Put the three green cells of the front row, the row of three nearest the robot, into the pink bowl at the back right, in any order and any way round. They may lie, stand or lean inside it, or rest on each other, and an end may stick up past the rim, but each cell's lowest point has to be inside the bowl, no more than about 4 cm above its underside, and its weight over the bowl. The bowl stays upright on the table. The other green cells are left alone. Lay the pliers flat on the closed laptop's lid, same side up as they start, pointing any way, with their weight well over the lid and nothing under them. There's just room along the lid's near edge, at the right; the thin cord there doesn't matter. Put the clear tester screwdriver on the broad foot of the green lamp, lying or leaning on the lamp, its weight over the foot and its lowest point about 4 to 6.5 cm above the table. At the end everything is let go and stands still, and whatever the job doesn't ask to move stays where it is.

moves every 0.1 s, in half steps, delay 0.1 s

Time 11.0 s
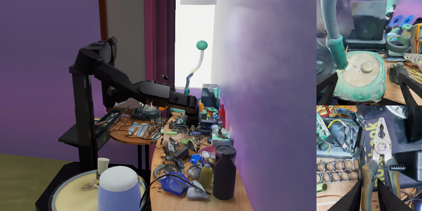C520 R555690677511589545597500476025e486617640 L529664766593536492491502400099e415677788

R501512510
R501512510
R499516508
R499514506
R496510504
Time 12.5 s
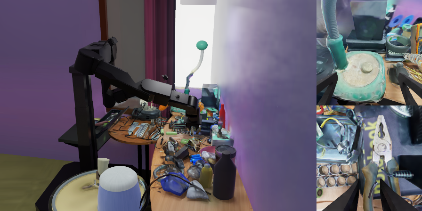C520 R555693678510589543597500476032e488615645 L529664766593536492491502400099e415677788

hold
hold
hold
R500476500
R500450500
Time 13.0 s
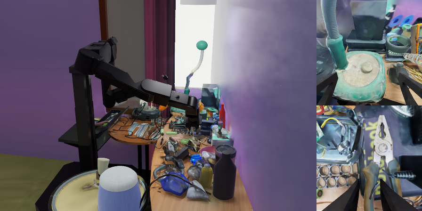C520 R554692678509590542597502476032e487616643 L529664766593536492491502400099e415677788

R506430501504498496500
R508428495501498494500
R499446494501510494500
R489464491503520494500
R476490480503526494500
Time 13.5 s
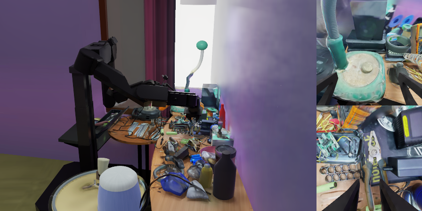C520 R554679678513590542595501468032e480625634 L529664766593536492491502400099e415677788

R476494476501532494500
R478486480503534492500
R476482484503532490500
R474484482501532492500
R474486480499532492500
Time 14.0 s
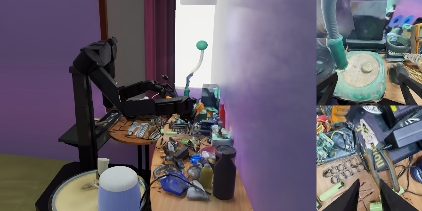C520 R548679671528589536579500438032e464643627 L529664766593536492491502400099e415677788

R474486480501534492495e446534477
R474488476499534492495e447528477
R471490471495532492500
R470494479497532494500
R470492485499534494500
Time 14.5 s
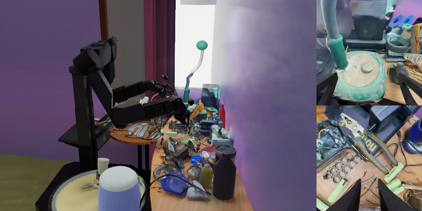C520 R543679666541588526556498417027e452651624 L529664766593536492491502400099e415677788

R474492482499534492500
R475490488501534492500e466520499
R475492492499534494500e472518503
R475494490495530494500
R473498491500532496500
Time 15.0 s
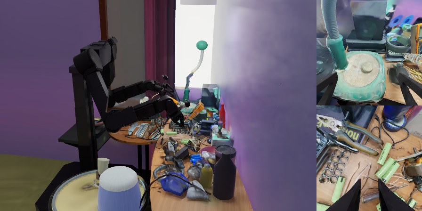C520 R536678659550586510524497403027e442658625 L529664766593536492491502400099e415677788

R473500493502534496500
R478496498501534494500
R477496494501534494500e484516518
R475498492501534494500e485514516
R473500491498532496500
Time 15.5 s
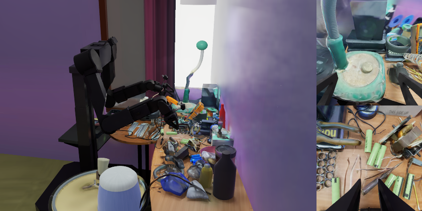C520 R530679653552585492489497401027e436664630 L529664766593536492491502400099e415677788

R472504497502532496500
R476506500502532496500
R475504494502534496500
R477504488502536496500
R477508490502536496500
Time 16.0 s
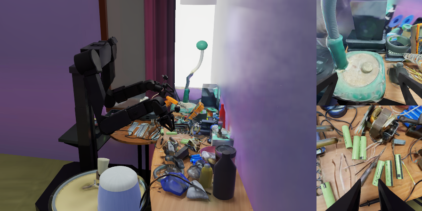C520 R523681649549583475458497409027e433668637 L529664766593536492491502400099e415677788

R477514492502534496500
R479520492502534498500
R485520495500520502500
R498524498500506504500e493512535
R503522494e491510531
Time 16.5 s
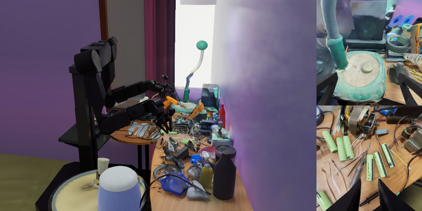C520 R519682646545582464437500422027e431672645 L529664766593536492491502400099e415677788

R502526498
R502524498
R504524496
R502526500
R502526500e494508523
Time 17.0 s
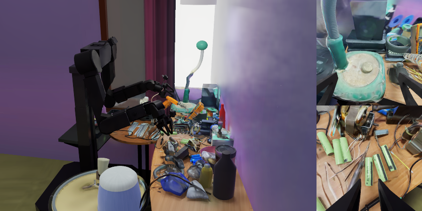C520 R520685644545581463436500423027e430673648 L529664766593536492491502400099e415677788

R500520502e495508527
R497516506
R498510504
R500508500
R500508502
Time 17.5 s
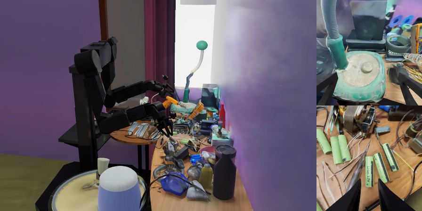C520 R520688644544582464436500423027e429674651 L529664766593536492491502400099e415677788

R500504502
hold
hold
hold
R504510500
R508518497500498500500
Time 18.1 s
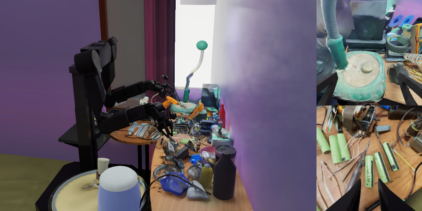C520 R520689644544582463436500423027e429674651 L529664766593536492491502400099e415677788

R508528497
R508530497
R506526497
R506522499
R504512502
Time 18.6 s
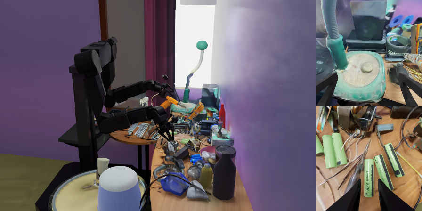C520 R522694643544582463437499423027e429674651 L529664766593536492491502400099e415677788

R504510500
R506510501
R506512499
R506512501
R506510501
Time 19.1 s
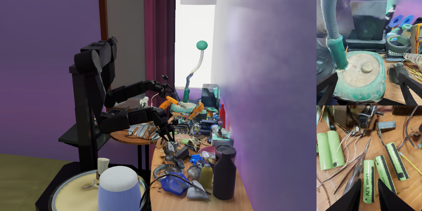C520 R522697642543582463437498423027e429674651 L529664766593536492491502400099e415677788

R506510501
R504506502
R504502502
R504500504
R504500504
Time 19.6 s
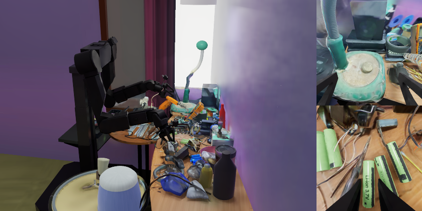C520 R523699642543582463437498423027e429674652 L529664766593536492491502400099e415677788

R502500504
R502500504
hold
hold
hold
hold
